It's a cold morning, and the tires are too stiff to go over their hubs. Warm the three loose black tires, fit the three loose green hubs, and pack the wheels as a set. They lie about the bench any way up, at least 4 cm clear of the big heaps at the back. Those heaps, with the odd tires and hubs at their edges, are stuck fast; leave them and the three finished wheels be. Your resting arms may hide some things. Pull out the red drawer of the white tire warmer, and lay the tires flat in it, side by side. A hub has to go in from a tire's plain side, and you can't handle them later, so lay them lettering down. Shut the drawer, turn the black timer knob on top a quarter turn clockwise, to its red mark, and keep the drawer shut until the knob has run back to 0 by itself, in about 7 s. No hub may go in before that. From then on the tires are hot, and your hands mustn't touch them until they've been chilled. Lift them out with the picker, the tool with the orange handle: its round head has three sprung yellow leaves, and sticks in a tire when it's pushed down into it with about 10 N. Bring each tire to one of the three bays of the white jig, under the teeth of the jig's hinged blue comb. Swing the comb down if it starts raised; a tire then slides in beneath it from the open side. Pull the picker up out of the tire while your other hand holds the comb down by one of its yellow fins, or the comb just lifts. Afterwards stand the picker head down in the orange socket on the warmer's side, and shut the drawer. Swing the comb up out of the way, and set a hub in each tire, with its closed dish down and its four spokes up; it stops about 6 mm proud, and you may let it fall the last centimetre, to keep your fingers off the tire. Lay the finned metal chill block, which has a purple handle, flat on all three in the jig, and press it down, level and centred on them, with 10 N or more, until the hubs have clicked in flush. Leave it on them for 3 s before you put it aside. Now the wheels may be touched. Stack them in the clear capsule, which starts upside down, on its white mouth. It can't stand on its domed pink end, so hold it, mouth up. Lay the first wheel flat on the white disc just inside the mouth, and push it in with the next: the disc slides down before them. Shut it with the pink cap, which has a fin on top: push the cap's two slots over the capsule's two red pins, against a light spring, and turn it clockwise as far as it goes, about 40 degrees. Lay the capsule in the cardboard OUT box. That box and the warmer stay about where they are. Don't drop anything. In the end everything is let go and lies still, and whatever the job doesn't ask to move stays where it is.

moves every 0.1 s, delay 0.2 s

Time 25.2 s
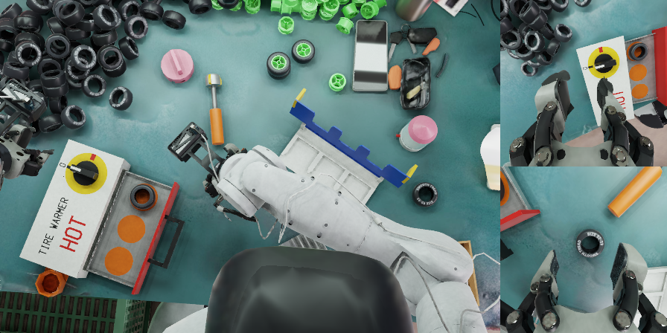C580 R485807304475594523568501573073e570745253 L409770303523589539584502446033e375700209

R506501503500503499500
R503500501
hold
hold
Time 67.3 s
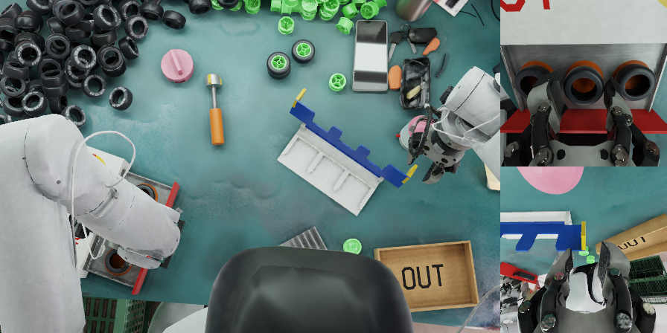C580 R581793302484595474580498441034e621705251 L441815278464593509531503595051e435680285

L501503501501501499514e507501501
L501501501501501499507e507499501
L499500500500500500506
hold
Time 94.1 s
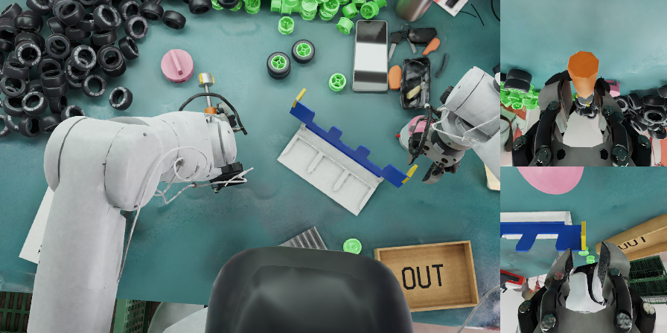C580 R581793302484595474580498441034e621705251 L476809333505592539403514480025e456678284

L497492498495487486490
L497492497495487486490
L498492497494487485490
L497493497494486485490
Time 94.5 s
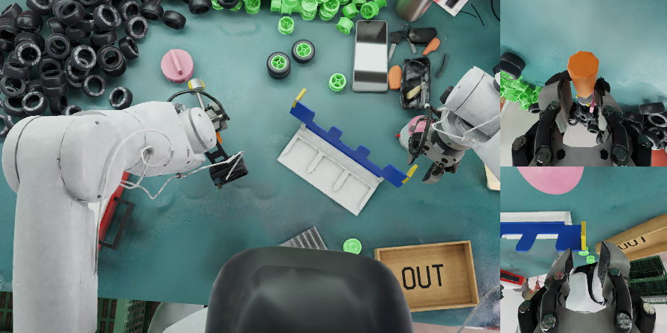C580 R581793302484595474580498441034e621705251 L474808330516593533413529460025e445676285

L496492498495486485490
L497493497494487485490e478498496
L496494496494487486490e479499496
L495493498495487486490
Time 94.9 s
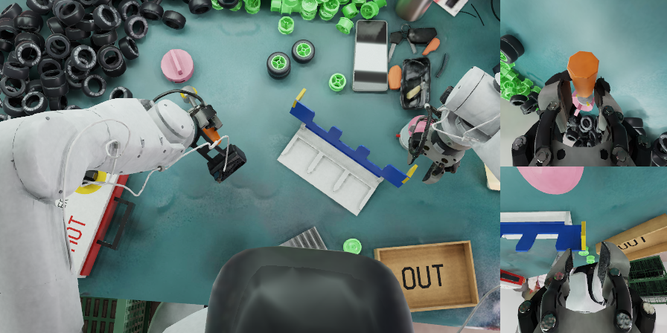C580 R581793302484595474580498441034e621705251 L473806328528591529428540444025e435676284

L496493497495486485490
L497494496494486485490
L497494495494487486490
L496493497494487486490
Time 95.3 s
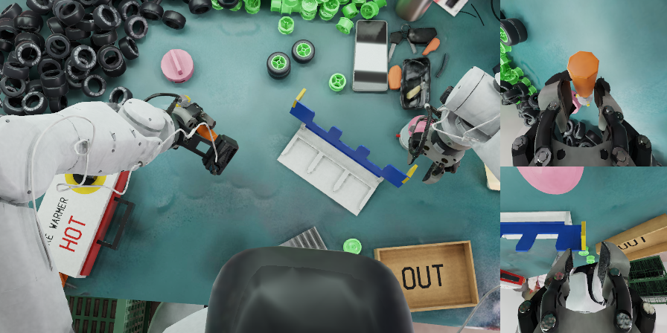C580 R581793302484595474580498441034e621705251 L472805325543586527451547427025e424677282

L497494496494487485490
L496494496494486485490e483504493
L496494495494486485490e486504493
L495494496494487486490
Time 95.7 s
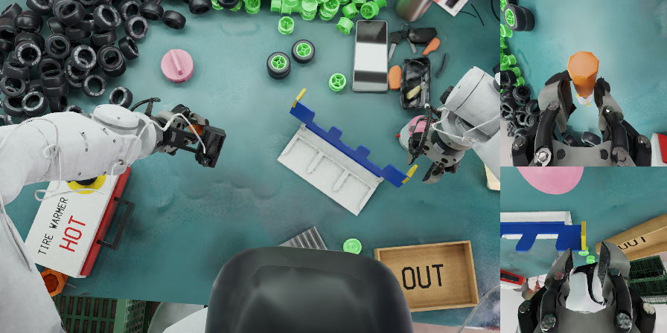C580 R581793302484595474580498441034e621705251 L471803322554579529476547415025e414679278

L494495497494487486490
L496495496494487486490
L496494495494487486490
L496493495494486485490e489505493
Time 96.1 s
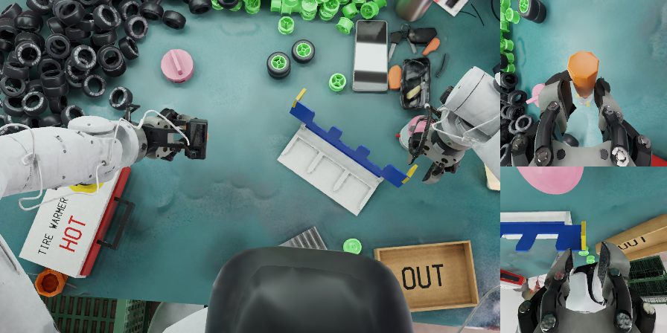C580 R581793302484595474580498441034e621705251 L470801319563570533501541409025e408681275

L496494496494486485490e492505494
L495495495494488486490
L495495496494487486490
L495494496494486486490
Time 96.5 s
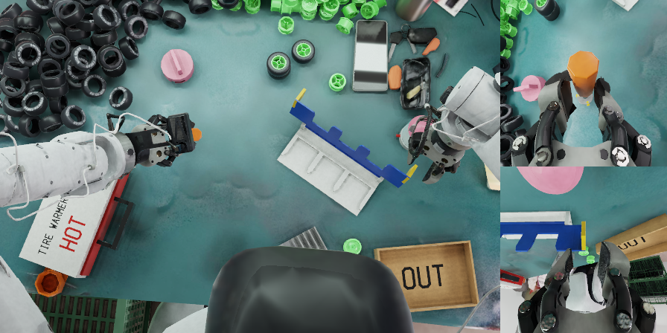C580 R581793302484595474580498441034e621705251 L470799317570560539526530408025e403684272

L497495495495487486490e496506497
L497496495495488486490e500505500
L499499495496493492490
L499500494496493492490
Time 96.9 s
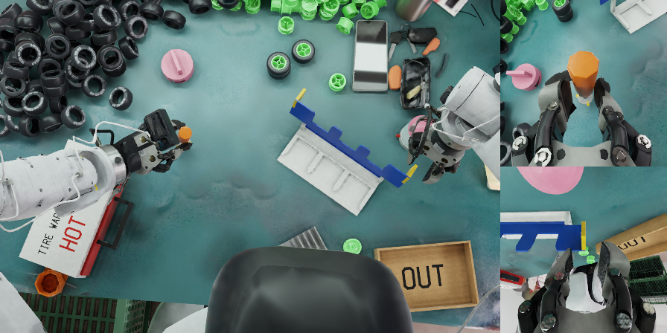C580 R581793302484595474580498441034e621705251 L469796315572549548548515413025e398688268

L500498495496490489490
L499500495496492491490e506504505
L500500498498496496490e509498509
L502499500
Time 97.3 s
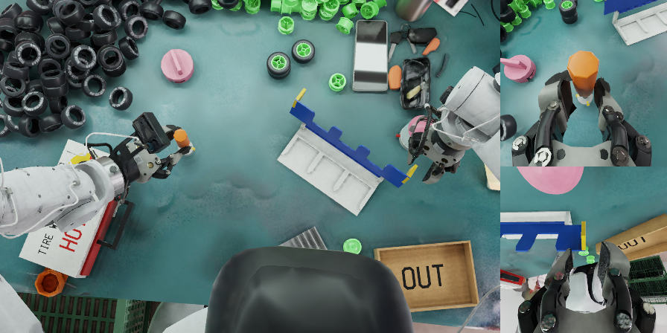C580 R581793302484595474580498441034e621705251 L470796313572544553558504418025e397690267

L501497502
L501497502
L501497503
L501497503
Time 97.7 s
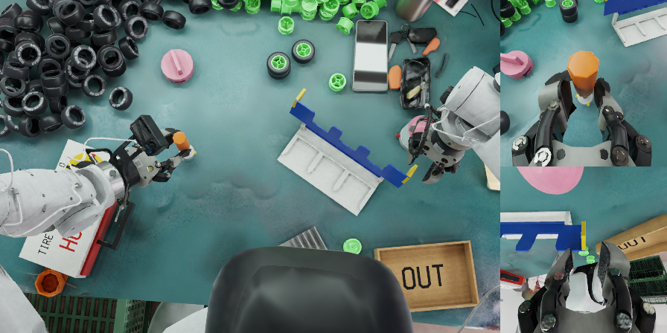C580 R581793302484595474580498441034e621705251 L470796312572543555560500420025e400690269

L500498502
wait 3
L500502501
L500505501
L500508499
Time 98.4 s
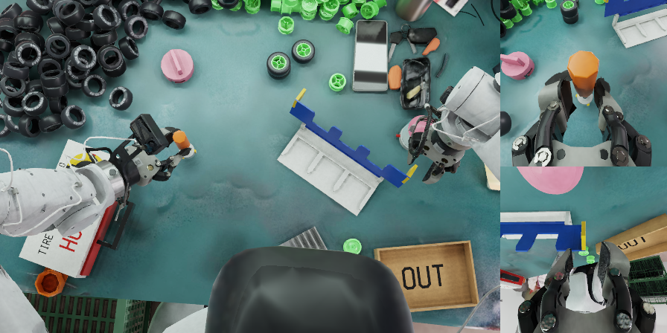C580 R581793302484595474580498441034e621705251 L470796312572543555560501420025e400690269

L499509498e515502512
L499509499e518501514
L500507498
L499505499
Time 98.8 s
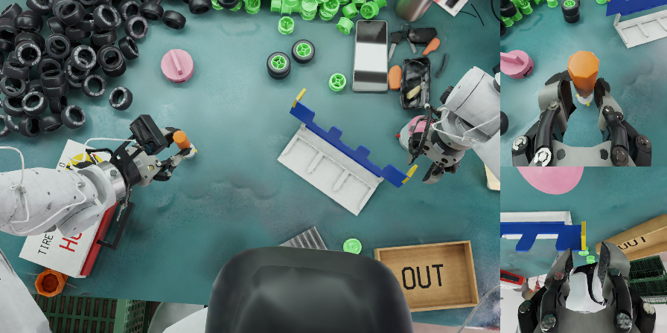C580 R581793302484595474580498441034e621705251 L470798312572542556561500421025e402691271

L499506499
L499507499e512501508
L500506499e515501510
L500506498
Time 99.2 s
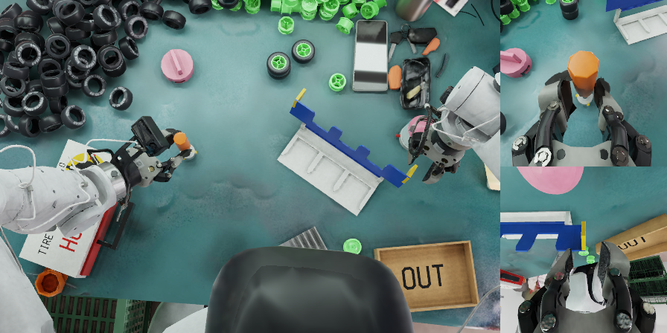C580 R581793302484595474580498441034e621705251 L470800312572542556561501421025e405692273

L499506500
L499505500
L499503498
L500500500
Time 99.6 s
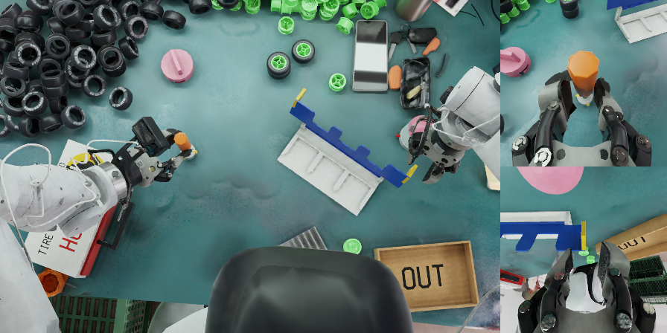C580 R581793302484595474580498441034e621705251 L470801313572542555561501421025e409693276

hold
hold
hold
hold
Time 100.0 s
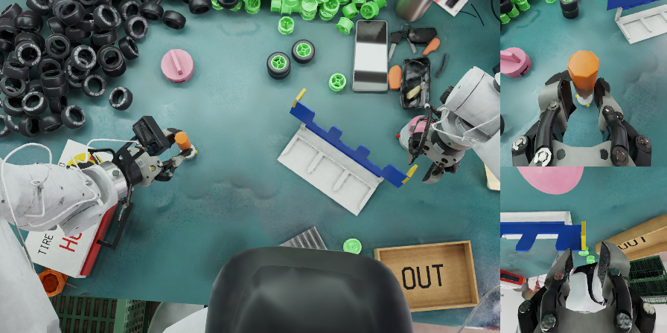C580 R581793302484595474580498441034e621704251 L470801313572542555561501420025e409692276

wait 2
Re498484506
Re495470512
R504498502e492464514
R505498502e489466514
R505498502e486467514
